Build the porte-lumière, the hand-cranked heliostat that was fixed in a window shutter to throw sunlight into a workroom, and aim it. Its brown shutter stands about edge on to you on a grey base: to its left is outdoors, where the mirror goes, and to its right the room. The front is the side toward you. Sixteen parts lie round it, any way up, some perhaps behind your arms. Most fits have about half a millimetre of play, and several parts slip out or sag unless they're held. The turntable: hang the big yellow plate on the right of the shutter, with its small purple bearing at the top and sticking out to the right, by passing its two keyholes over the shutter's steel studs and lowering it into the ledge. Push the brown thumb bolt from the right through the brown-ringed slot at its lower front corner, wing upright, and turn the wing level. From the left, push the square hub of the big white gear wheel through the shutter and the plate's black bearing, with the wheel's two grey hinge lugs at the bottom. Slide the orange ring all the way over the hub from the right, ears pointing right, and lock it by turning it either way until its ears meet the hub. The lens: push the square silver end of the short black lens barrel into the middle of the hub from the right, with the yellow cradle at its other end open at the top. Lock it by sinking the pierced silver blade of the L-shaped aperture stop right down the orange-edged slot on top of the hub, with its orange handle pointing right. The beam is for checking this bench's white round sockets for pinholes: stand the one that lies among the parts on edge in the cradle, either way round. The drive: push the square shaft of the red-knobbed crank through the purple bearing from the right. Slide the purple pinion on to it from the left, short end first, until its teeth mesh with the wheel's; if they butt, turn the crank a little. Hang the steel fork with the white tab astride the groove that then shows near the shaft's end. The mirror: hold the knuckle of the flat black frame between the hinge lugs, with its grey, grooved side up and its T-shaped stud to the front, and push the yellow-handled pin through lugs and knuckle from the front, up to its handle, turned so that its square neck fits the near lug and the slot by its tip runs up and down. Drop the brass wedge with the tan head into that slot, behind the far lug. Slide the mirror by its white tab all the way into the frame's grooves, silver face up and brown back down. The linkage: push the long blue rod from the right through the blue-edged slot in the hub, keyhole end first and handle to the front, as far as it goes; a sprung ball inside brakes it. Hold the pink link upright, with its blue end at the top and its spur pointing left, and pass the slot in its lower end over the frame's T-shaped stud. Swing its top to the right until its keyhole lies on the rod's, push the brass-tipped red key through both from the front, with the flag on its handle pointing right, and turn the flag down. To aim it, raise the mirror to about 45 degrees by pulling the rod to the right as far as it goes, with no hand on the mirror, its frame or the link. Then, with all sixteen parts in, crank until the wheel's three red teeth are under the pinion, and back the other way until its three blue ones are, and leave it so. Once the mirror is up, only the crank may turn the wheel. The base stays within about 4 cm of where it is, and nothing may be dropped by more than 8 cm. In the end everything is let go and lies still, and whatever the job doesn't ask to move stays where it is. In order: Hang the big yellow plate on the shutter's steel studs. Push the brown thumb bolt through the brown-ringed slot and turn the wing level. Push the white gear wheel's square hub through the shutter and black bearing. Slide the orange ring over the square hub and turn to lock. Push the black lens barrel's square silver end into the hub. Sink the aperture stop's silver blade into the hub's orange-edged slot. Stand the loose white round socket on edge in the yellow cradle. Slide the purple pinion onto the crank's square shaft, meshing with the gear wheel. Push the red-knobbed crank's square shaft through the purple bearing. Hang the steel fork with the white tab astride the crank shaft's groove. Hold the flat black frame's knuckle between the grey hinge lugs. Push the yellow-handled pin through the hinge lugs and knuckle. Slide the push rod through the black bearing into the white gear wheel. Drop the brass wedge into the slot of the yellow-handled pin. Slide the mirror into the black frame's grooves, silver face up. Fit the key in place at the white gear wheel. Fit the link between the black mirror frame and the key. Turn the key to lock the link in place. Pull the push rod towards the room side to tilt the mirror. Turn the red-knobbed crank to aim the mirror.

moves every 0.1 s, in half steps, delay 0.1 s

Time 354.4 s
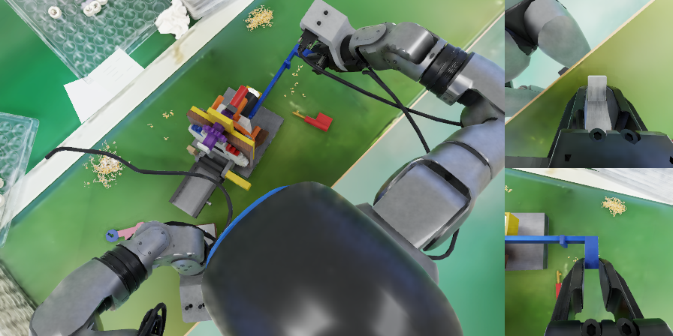C579 R527663337451581532554499584016e578612294 L480681237507594468400504491022e451612230

L456510476500512503490
L465508485501508501490
L465506488503504503490
L463506486
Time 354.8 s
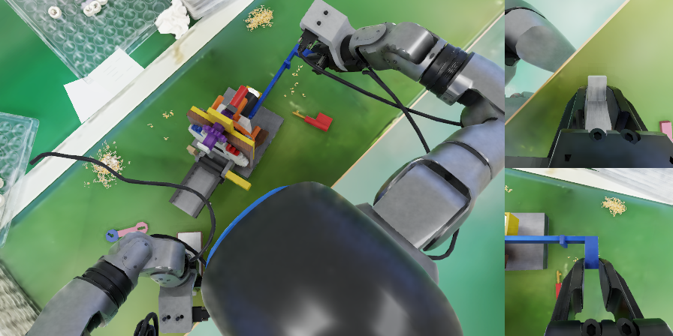C579 R527663337451581532554499584016e578612294 L473682234504595469400504497022e449611224

L470506488500504503490
L473506488
L479506487
L486510489
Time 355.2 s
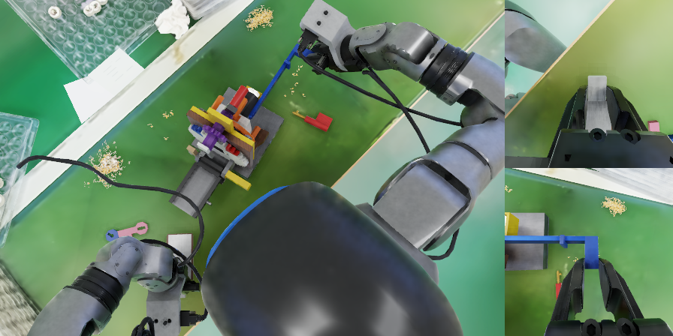C579 R527663337451581532554499584016e578612294 L468682233503596471400503499022e449610222

L490516490
L490520490499500504490
L489518492
L490512493
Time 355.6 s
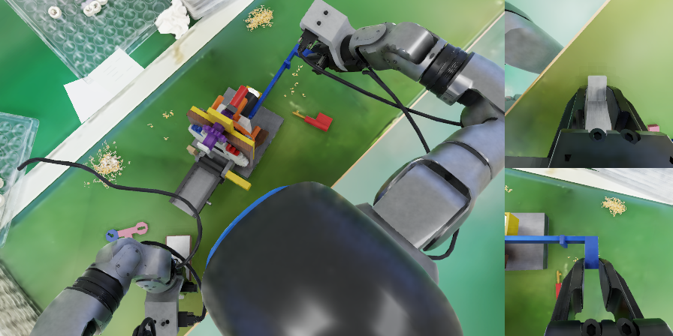C579 R527663337451581532554499584016e578612294 L468684232503596471400503499022e449611222

L491506494
L494504492
L494504492
L494504492
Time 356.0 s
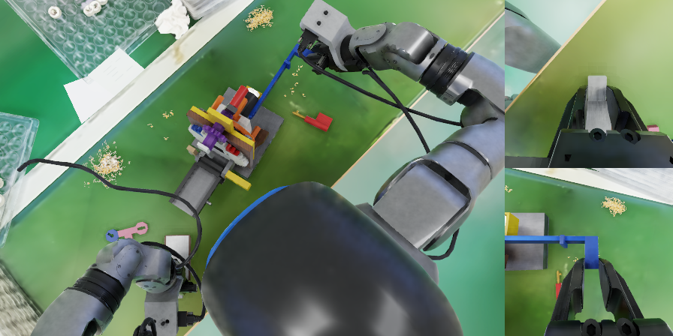C579 R527663337451581532554499584016e578612294 L467685232502596471400502499022e449611222

L496504493
L499502493
L499502496
hold
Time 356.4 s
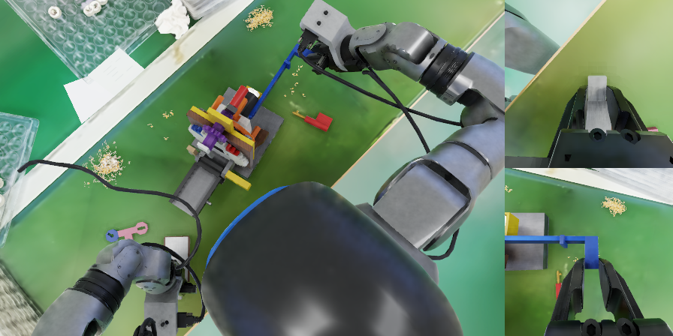C579 R527663337451581532554499584016e578612294 L467685232502596471400502499022e449611222

hold
hold
hold
L500506500
L500512500
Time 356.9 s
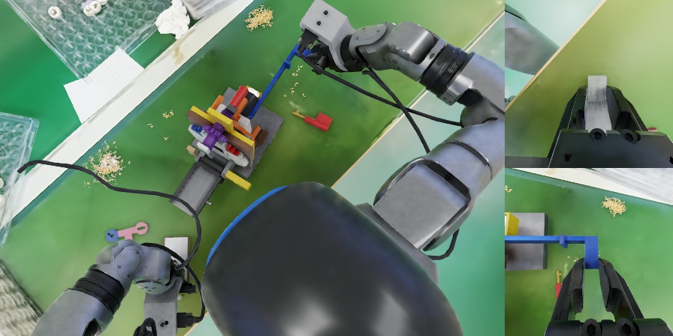C579 R527663337451581532554499584016e578612294 L467685231502595470400501499022e449612222

L501514501
L500512503
L499510501
L499510501
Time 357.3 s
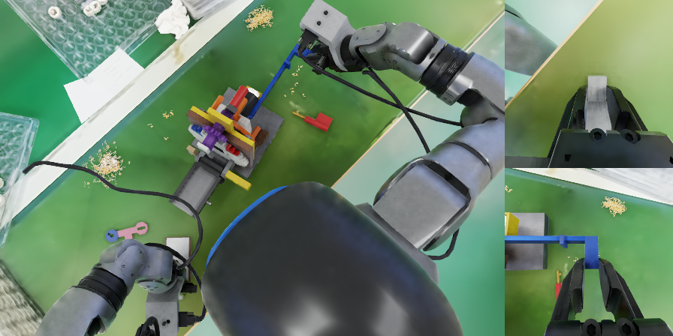C579 R527663337451581532554499584016e578612294 L467687231502595470400501499022e450613222

L499506501
L500500500
hold
L500498500
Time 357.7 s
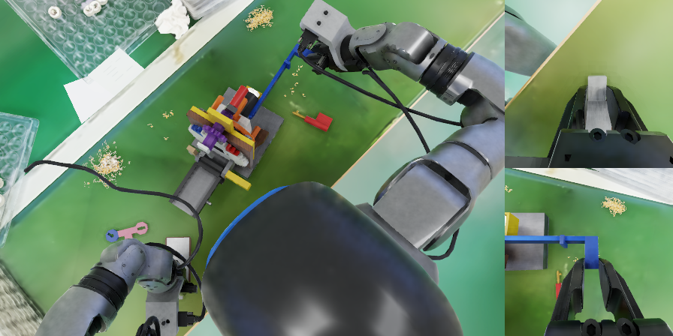C579 R527663337451581532554499584016e578612294 L467688231502595470400502500022e450613222

hold
hold
L499500501500500500514
L499500501500500500513
L499500501500500500510
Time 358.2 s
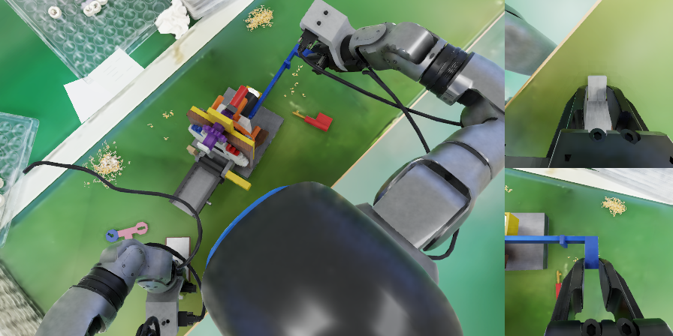C579 R527663337451581532554499584016e578612294 L467688231502595470400502499028e450613222

hold
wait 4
L500482506
L500464508
L506452508
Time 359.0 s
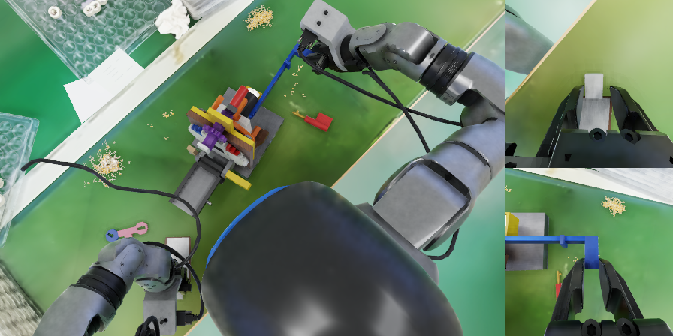C579 R527663337451581532554499584016e578612294 L465686232500596471400500500033e449612223

L510450507
L526466517504488490500
L541482526508476483500
L553496532511466477500
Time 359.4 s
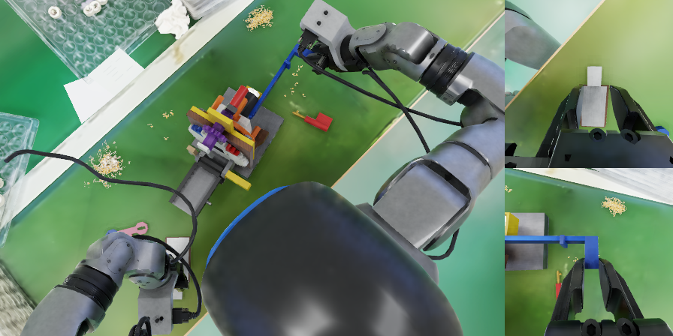C579 R527663337451581532554499584016e578612294 L467679235503596472400502497033e449608222

L554500533511462474500
L554500531511458472500
L551498531510458473500
L550496529507458473500
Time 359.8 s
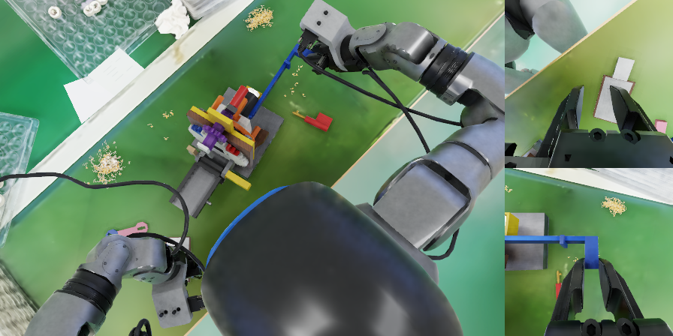C579 R527663337451581532554499584016e578612294 L475679239521596480404516476033e449609221

L548496528505458472500
L544494526504456470500
L541492524503456472500
L538490524501458470500
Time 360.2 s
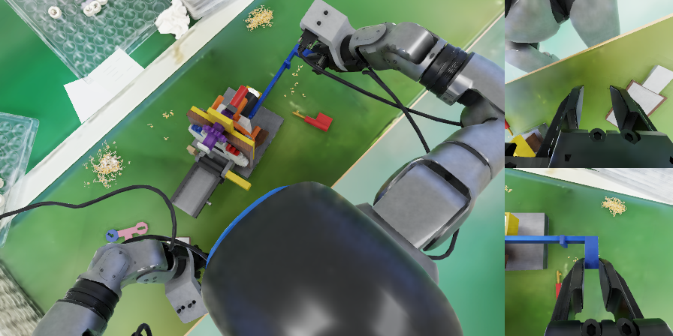C579 R527663337451581532554499584016e578612294 L483679242540591489416531455033e449611218

L536490524500458472500
L533490524498458470500
L528490522497456472500
L527490521497456472500
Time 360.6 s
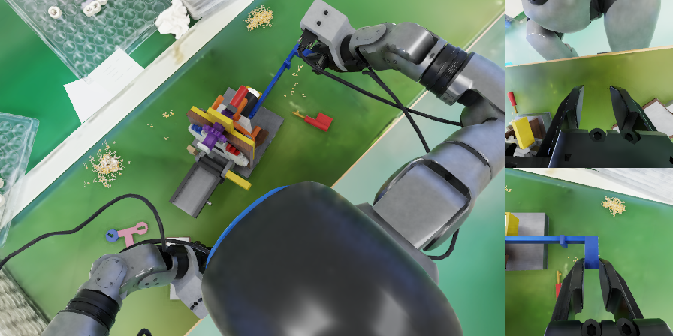C579 R527663337451581532554499584016e578612294 L488679245556583499436543436033e449613215

L524490521497456472500
L519490521497456472500
L514490520496456473500
L511490520494456475500
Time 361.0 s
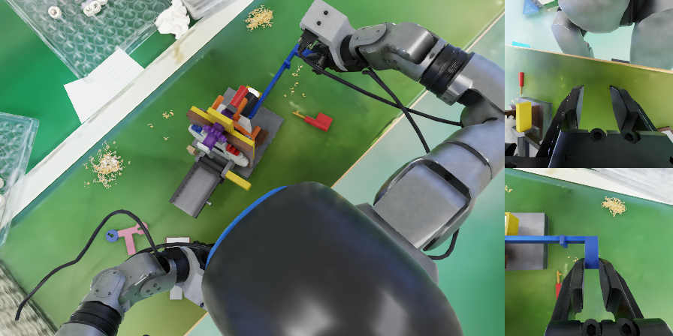C579 R527663337451581532554499584016e578612294 L492678247567574512461549422033e450615212

L510490518494456475500
L506490517494456475500e510514473
L502492516494456475500e511514472
L497492517494456475500
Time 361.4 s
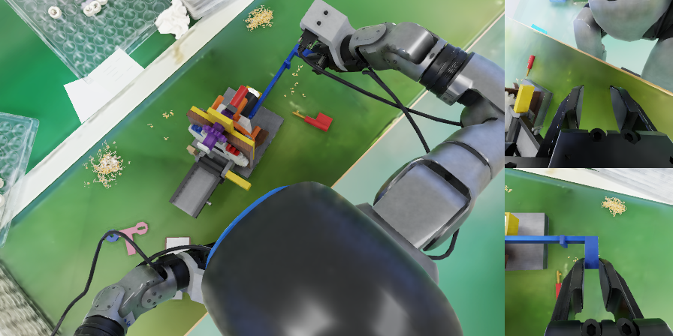C579 R527663337451581532554499584016e578612294 L494677249572564526488548413033e451616208

L492492517494456477500
L492494511493456476500
L489496509491456477500
L486498506491456477500
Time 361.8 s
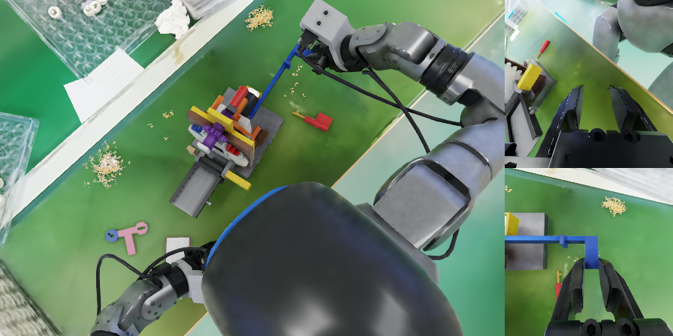C579 R527663337451581532554499584016e578612294 L493677250571556542517544412033e453618204

L484500502490456476500
L483502497490456476500
L480504492488456477500
L477504489487456479500
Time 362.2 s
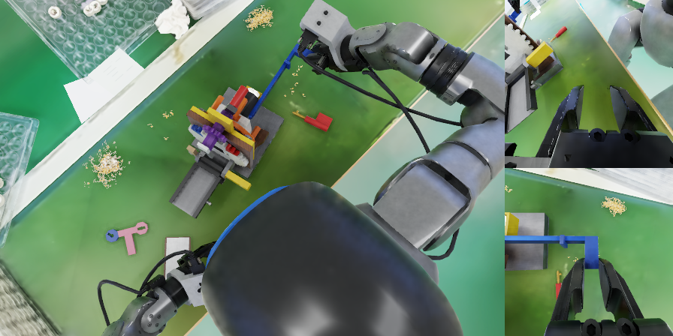C579 R527663337451581532554499584016e578612294 L491677250566550556544536417033e454619201

L476504487487456479500
L474506483489454480500
L472508478489454480500
L467508473489454480500
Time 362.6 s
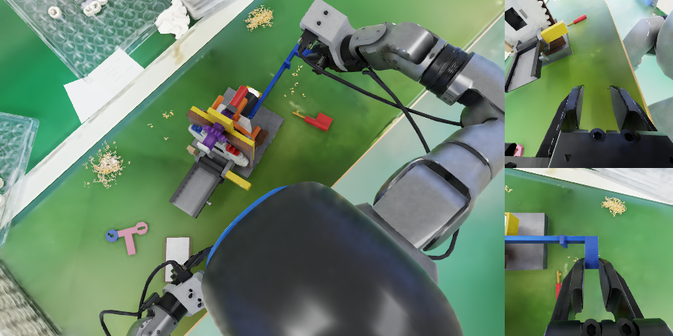C579 R527663337451581532554499584016e578612294 L487678248555547569567524430033e456619197

L466508472489454483500
L464508465489454483500
L466508461487454485500
L463506455489454486500
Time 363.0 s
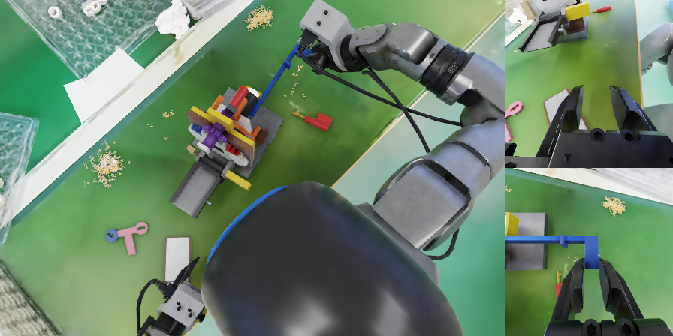C579 R527663337451581532554499584016e578612294 L481680244540547579585513449033e458618193

L461506451487454487500
L460504444489454489500
L463502444490456490500e518490470
L471502455490468493500e517492474
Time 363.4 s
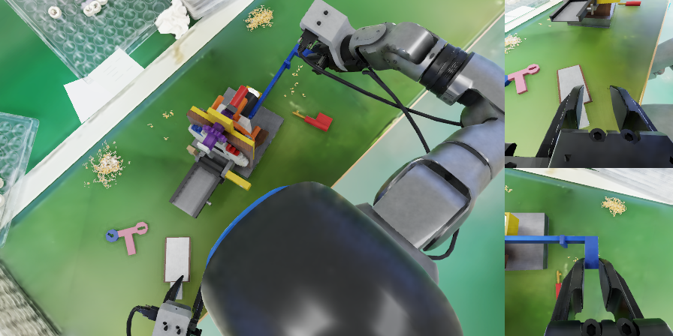C579 R527663337451581532554499584016e578612294 L475680236521550584596504474033e460617190

L473498465494474497500
L476496471496480499500
L483498469496482499500
L486500469493484499500
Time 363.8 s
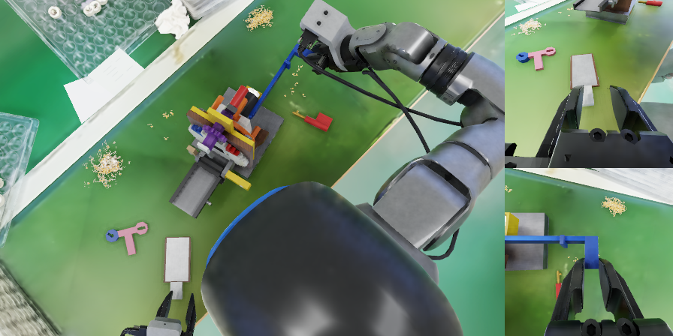C579 R527663337451581532554499584016e578612294 L470680231509551585599501488033e462616186

L490500470493486499500
L491500472494488497500
L497502475494490497500
L496508479494490497500
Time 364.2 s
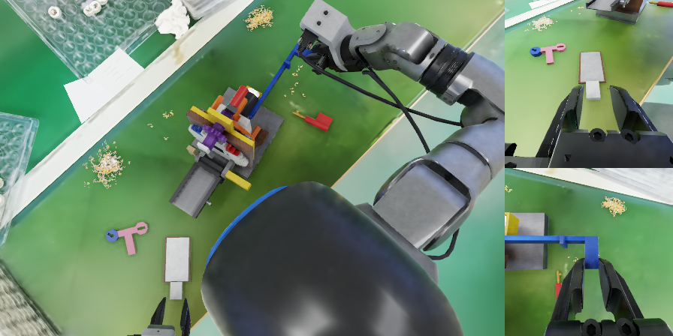C579 R527663337451581532554499584016e578612294 L468679229503551586600501496033e462616186

L497516483491490497500
L497514486491492497500
L501512484491496497500
L505508483494498497500
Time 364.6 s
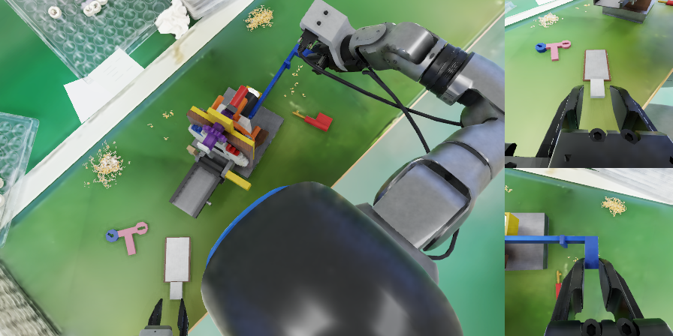C579 R527663337451581532554499584016e578612294 L466680229499552585600501500033e463616186

L507506484
L507506484
L507506484494500497500
L504504487
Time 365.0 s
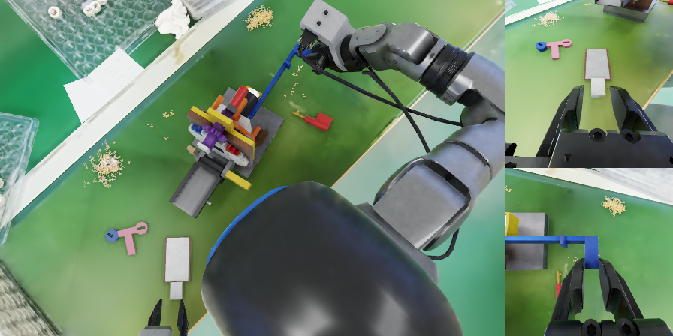C579 R527663337451581532554499584016e578612294 L466680228499552585600501501033e463616185

L503502491
L500502494
hold
hold
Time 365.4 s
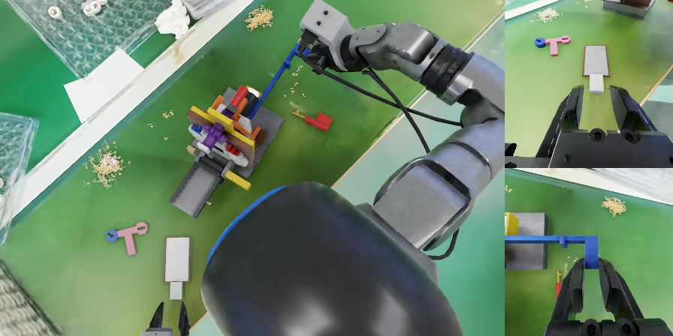C579 R527663337451581532554499584016e578612294 L466681227499553585600500501033e463616185

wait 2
L501508504
L501518507499500501500
L503524511
L502526513
L499522516
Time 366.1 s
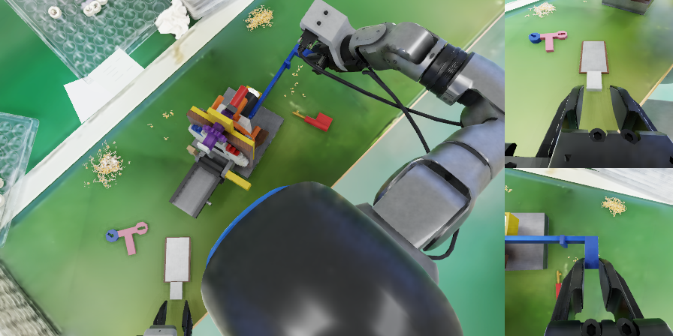C579 R527663337451581532554499584016e578612294 L468684228499554584600500501033e464618186

L496518518
L496514518
L497512517
L497508514
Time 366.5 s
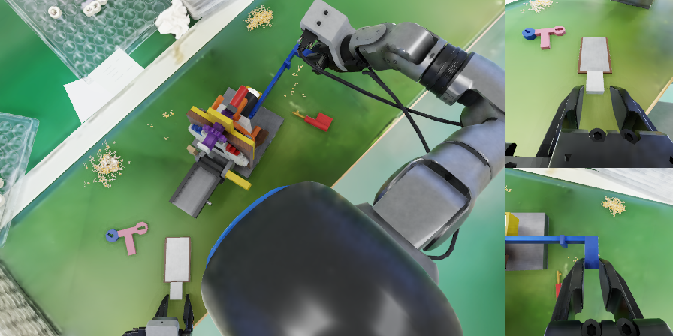C579 R527663337451581532554499584016e578612294 L467687230499555583600500501033e464621187

L497506511
L497502509
L497502506
L497502506500498500466
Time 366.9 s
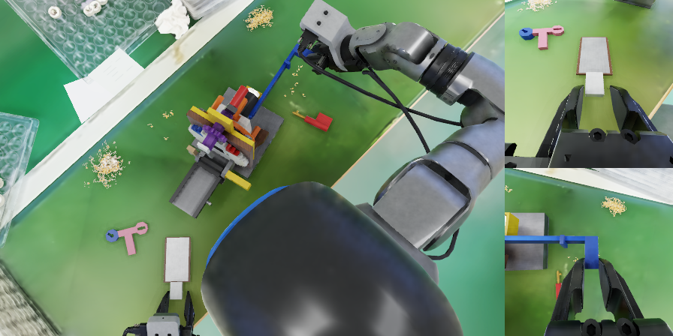C579 R527663337451581532554499584016e578612294 L468688231499555584600500501033e464622187

L497502506499498501466
L497502506499498501478
L499502504499500501478
L499502501499500501478
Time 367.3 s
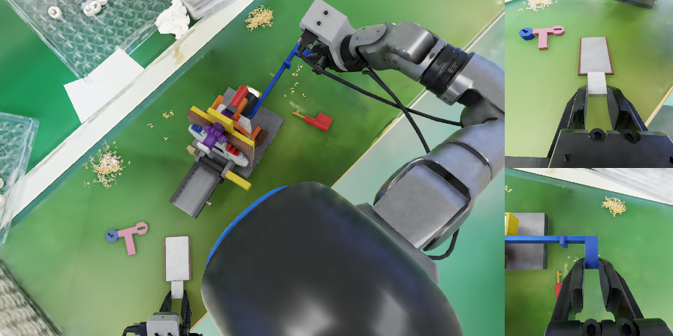C579 R527663337451581532554499584016e578612294 L467688231499555584600500501022e464622187

hold
hold
L499490501
L497478500
L501456501
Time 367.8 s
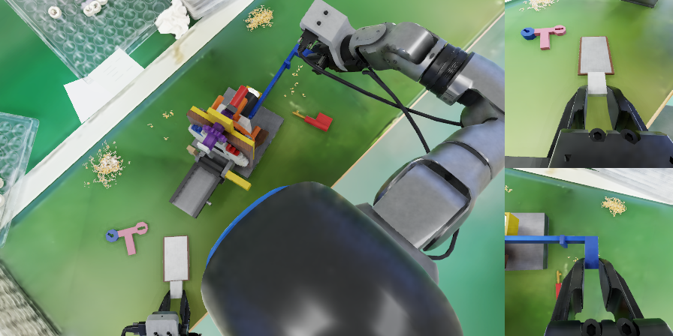C579 R527663337451581532554499584016e578612294 L466687231497556583600501502022e463620187

L510438507506502497490
L511454508506502497490
L514476508506502497490
L510492507
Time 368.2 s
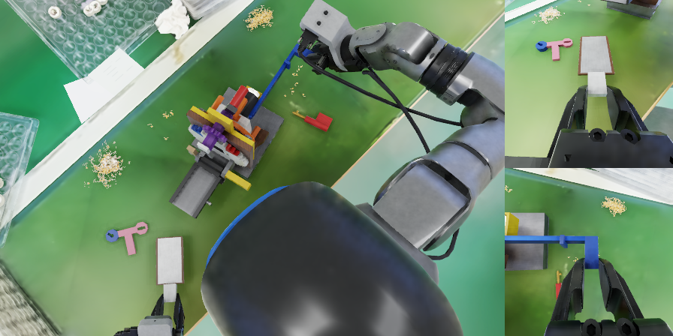C579 R527663337451581532554499584016e578612294 L466680231497556583600502503022e462614186

L507494504
L507494504
L507494504
L506496503
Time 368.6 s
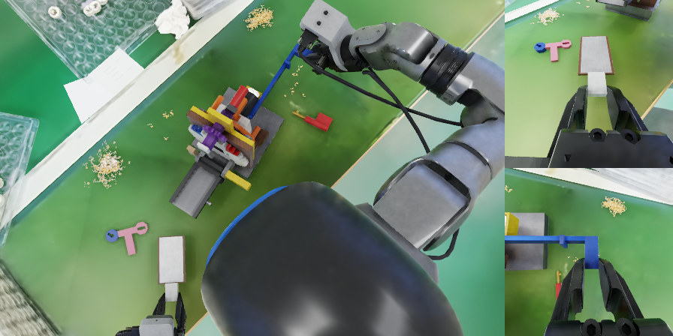C579 R527663337451581532554499584016e578612294 L466680231497556583600502502022e462614186

hold
hold
hold
hold
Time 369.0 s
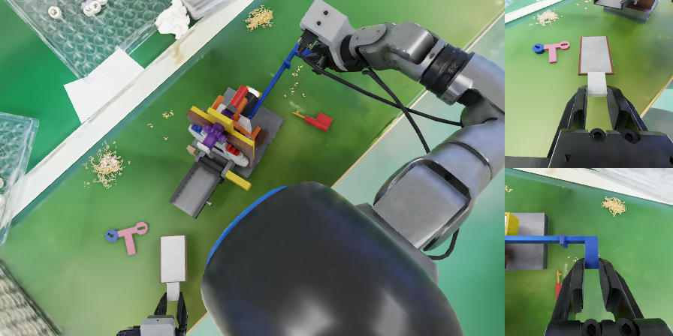C579 R527663337451581532554499584016e578612294 L467679232498555583600501502022e461613186

L490486513500514497490
L483474526500528497490
L478470528499534496490
L483474526497536492490
L479480521498536490490
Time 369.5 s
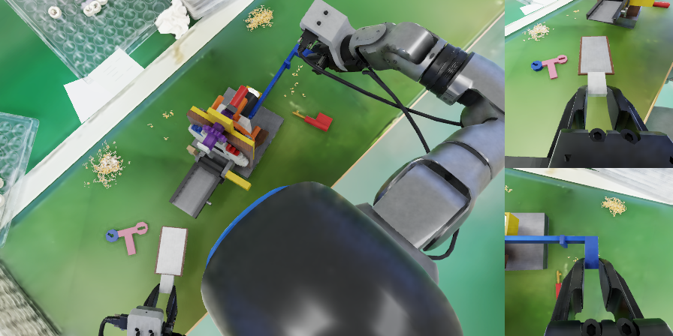C579 R527663337451581532554499584016e578612294 L465675236514555582599500483022e459609188

L475484520498534490490
L466492517499532493490
L463494520501532493490
L469496514501520496490
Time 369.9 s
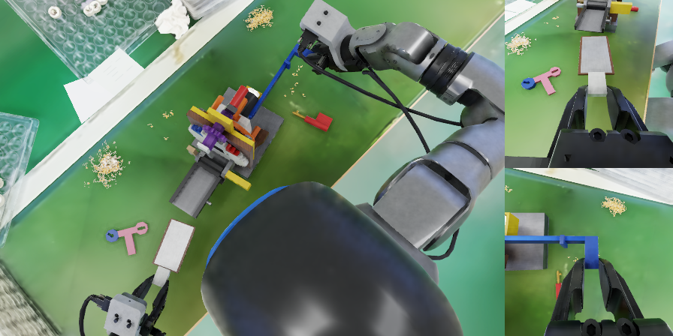C579 R527663337451581532554499584016e578612294 L463672239537554576591493460022e457609190

L466498514503514500490
L470498516504512499490
L468498522506512500490
L468496519506510500490
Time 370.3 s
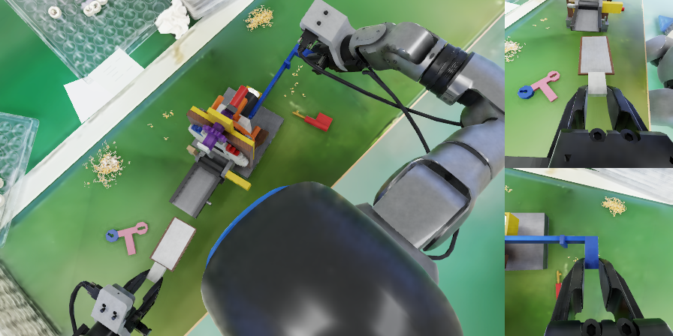C579 R527663337451581532554499584016e578612294 L460673240549552570585490448022e456613194

L472494514504506501490
L479492519
L486492523506498503490
L493492527506498503490
